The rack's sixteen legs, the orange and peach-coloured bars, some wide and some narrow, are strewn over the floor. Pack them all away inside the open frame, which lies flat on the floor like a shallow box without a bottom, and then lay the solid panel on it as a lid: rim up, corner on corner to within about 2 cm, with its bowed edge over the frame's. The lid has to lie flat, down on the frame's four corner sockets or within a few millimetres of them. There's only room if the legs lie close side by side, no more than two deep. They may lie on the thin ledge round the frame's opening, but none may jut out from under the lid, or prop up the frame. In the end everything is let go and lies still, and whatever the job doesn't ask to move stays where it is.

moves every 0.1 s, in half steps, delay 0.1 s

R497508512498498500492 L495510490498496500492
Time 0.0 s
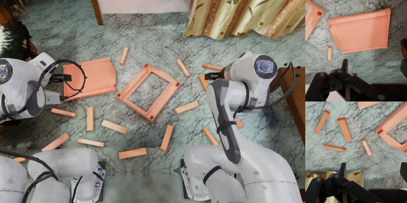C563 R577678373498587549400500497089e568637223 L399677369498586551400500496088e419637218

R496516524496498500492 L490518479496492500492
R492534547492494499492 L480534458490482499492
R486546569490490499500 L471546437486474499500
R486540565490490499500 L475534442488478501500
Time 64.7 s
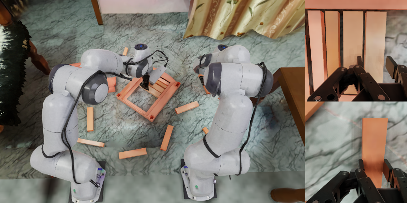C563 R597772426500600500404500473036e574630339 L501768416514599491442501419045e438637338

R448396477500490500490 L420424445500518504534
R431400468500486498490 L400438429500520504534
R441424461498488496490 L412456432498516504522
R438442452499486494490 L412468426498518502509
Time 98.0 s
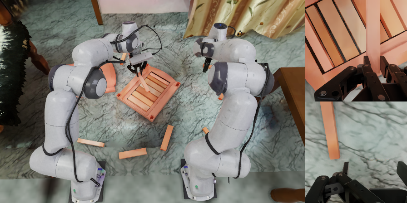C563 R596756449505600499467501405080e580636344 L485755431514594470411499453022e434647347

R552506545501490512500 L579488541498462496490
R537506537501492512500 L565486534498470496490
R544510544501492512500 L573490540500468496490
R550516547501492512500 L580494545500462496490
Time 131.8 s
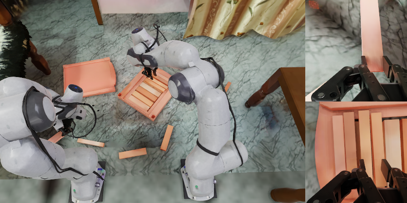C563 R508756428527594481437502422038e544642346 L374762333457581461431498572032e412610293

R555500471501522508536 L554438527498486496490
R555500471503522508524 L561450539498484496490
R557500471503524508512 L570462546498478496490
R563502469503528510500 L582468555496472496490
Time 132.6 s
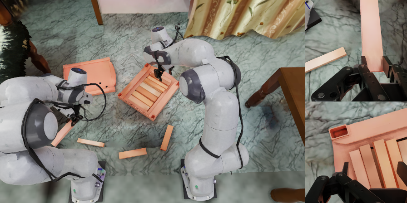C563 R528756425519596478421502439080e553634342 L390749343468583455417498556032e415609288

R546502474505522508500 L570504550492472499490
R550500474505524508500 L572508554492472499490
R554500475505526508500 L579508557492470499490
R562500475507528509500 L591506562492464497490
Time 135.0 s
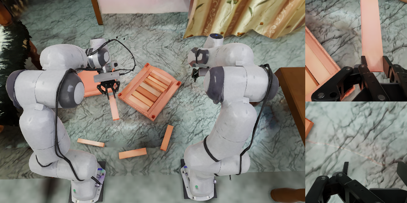C563 R584756419502599485400502502080e571623331 L444749384513584447403499476032e423622324

R545500486508522503500 L580506551494474495490
R548500484508524503500 L582506553494474495490
R550498484510526503500 L587508556494470495490
R558498485510528503500 L597506565494466495490
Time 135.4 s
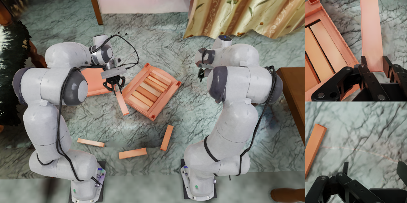C563 R594756418501599488401502513080e574623330 L453749391520583449407499462032e424625328

R543498486510522503500 L580508553496474496490
R547500486508522503500 L583510555496474496490
R549502486510526503500 L587512560496470496490
R559502487510528503500 L598512569498466496490
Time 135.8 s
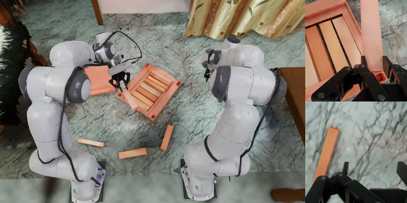C563 R604756417500600491403502526080e576622329 L463749398529583452415499448032e426628331

R545504488508522503500 L581514557498474496490
R549508488508524501500 L583516559498474496490
R553514491508526501500 L587518562498470496490
R561518491510530501500 L595518566498466496490
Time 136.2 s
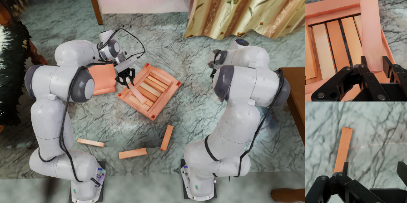C563 R613756415500600494407502537080e579623328 L472749405535583456423499436032e428630334

R571534490510530501500 L600526571498466496490
R573546492508530499500 L600530569498466496490
R561552495506526499500 L587532560498472496490
R542562500506520501500 L570544548496478496490
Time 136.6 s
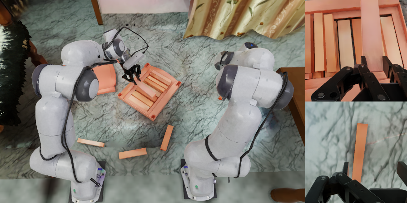C563 R623757413500600497412501548080e581623328 L482750412541583462433500426032e430633337

R526564504504514500500 L555548537496484496490
R515562507504510500500 L545550532498488496490
R511552509504508500500 L540542526498492496490
R505546510504506500500 L536538521498494496490
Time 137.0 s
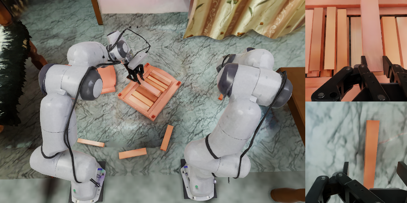C563 R629764412501600498416501555080e583626332 L488756417544583466440499420032e432638341

R503540512 L534532519498496496490
R501538512 L532530519499496494490
R501536512 L533530517499496494490
R501534512 L531530517499496494490
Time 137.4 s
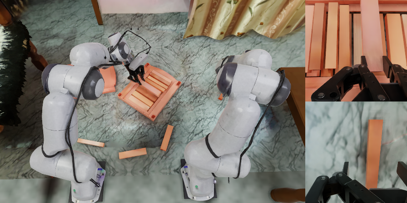C563 R629768412501600499417502556080e584628334 L489759418544583466440499420032e433641343

R499534512 L531530515
R499536514 L531530515
R499530514 L529524515
R499526514 L529520515
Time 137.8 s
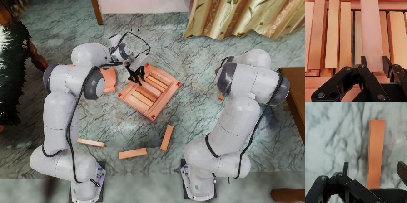C563 R630770411501600498417502556080e584629335 L489762419545583466441498419032e433642344

R499522516 L527514512
R499518516 L527512512
R499518516 L527512510
R499518516 L527512510
R499518516 L527512510
R499518516 L527512510
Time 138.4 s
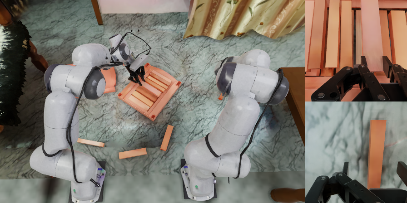C563 R630771412501600499418502557080e584629336 L489762419545583466441498419032e434643345

R499516512 L527512510
R501514508 L523512508
R502508504 L515512507
L506508505
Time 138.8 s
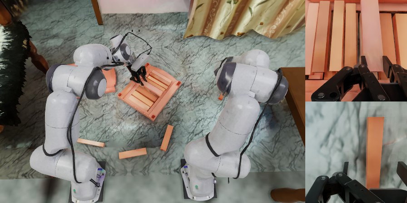C563 R629773413501600500418501558080e585631337 L492763420547582466442499419032e434644345

L500502504
L496498504
L496498502
L496498502
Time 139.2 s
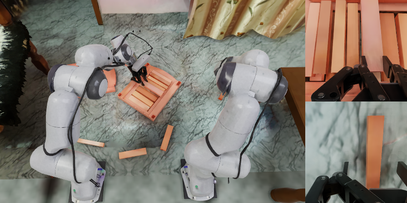C563 R629774413501600500418501558080e585631338 L493764420547581466442499419032e435645346

L496498502
L496498502
L496498500
L496498500
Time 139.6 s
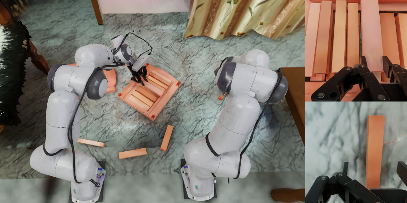C563 R629774413500600500418500557080e585631338 L493764420547581466442500419032e435645346

L494498499
L494498499
L494498499
L494498499
L494498499
R498498500500500500460 L494500499502502500514
R498498500500500500460 L496498500502502500513
R498498500500500500460 L498498498502502500513
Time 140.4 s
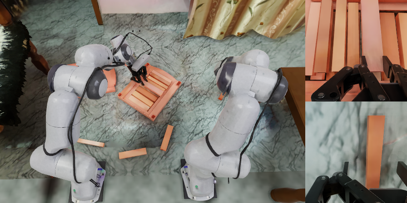C563 R629774413500600500418500557073e585631338 L493764421547582466442500418034e435645346

R500498498500500500460 L498498498502502500509
R500498498500500500460
R500498498500500500460
R500498498500500500469
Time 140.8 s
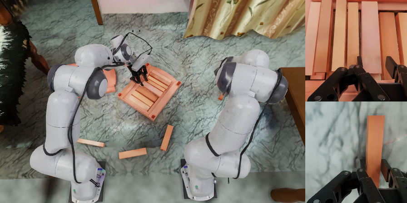C563 R629774413500600500418500557027e585631338 L493764421547582466442500418045e435645346

R500498498500500500478
R500498498500500500478
R500498498500500500478
hold
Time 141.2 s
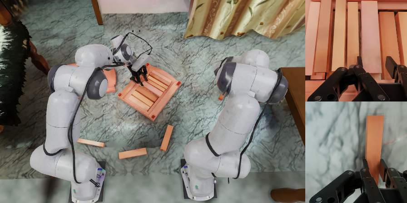C563 R629774413500600500418500557023e585631337 L493764421547582466442500419045e435645346

L500498496
L498496496
L498496496
R500484498 L498482496
R498468500 L498468496
R494438499500498500490 L484452479498506500500
R488414495498496502490 L469438459498512500500
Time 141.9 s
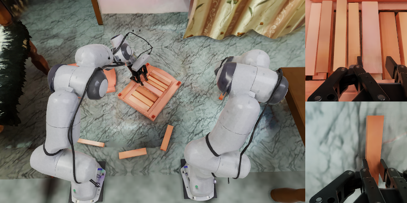C563 R630773414500600501418500557023e585631337 L493764421547582467441501419045e435645346

R465406487496488502490 L453446436496518500525
R445408481496482500490 L439458420496520502525
R430418476494476497490 L431472412496522502524
R414440470494472495490 L428484409496524504512
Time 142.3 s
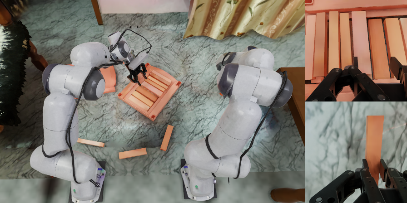C563 R626760416498600503415497553023e582625330 L489756416546581464436502423063e434639342

R406458468492468495490 L426490409496526504500
R403470465492466495490 L426490409496526504500
R403482465492464495490 L426490409496526504500
R404486468494464495490 L425490411496526504500
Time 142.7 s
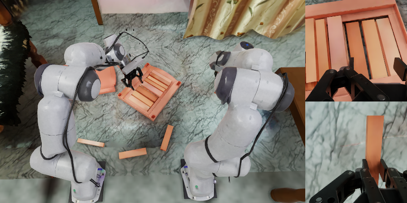C563 R612753415498600502409497540023e578620324 L482755406543580459428502430069e431634337

R406490468495462494490 L425490411496528504500
R436492472495472494490 L442490431496522504500
R436492474497472494490 L442490431496520504500
R434494476497470494490 L438492428496522504500
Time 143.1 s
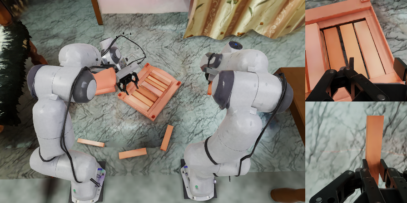C563 R597752413497600501403497525023e574618321 L474755397539580454422502438069e429630334

R422496477499466492490 L431492420496526504500
R442496479499474492490 L441490435497520506500
R435494480499474492490 L442488433497520506500
R433494480501472492490 L438488430497522506500
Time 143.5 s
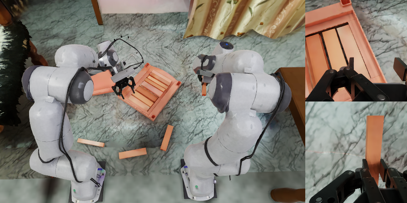C563 R586752412497600500401497512023e572616319 L468755389535579450417502445069e428627331

R423494481501468492490 L433490422498526504500
R441496483501474494490 L443490437498520504500
R437496482501472494490 L439488434496520504500
R435496484501470492490 L436488430496522504500
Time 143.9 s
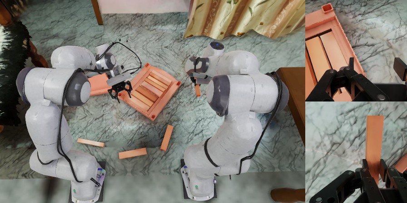C563 R576752411497600500400497501023e570616317 L463755383532579447413502451069e427625328

R423496483501466492490 L430488424496526504500
R443496485501474492490 L443488437498520504500
R439494485501474492490 L441488435497520506500
R437494486503472492490 L438488432497522506500
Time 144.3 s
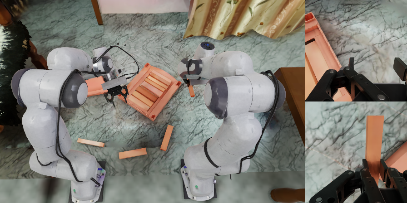C563 R563752410497600499401497486023e567615317 L457755374527578443409502460069e425622325

R425496485503468492490 L430488424497526506500
R443496487503474494490 L443488439498520504500
R439496487503472494490 L441486437498520504500
R437496486503470492490 L435486434500522504500
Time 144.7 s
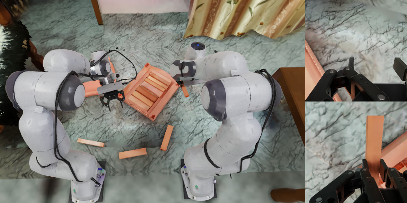C563 R552752409497600499404497473023e565615316 L451755367522577440405502468069e424620321

R425496485503466492490 L428488425499526506500
R443496489503474492490 L441488441499520506500
R439496491503474492490 L441488439499520506500
R438496495503472492490 L437488438500522504500
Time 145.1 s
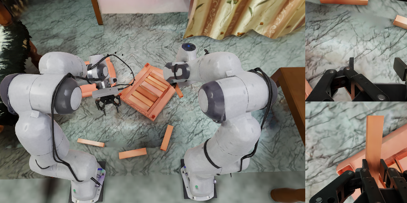C563 R541752407497600499408497460023e562615316 L445755359517576438403502476069e423618317

R426496496503468494490 L430490430500526504500
R444496499503474494490 L441490445500520504500
R438498503503474494490 L439490442502520504500
R433500504501470492490 L435490440501522506500
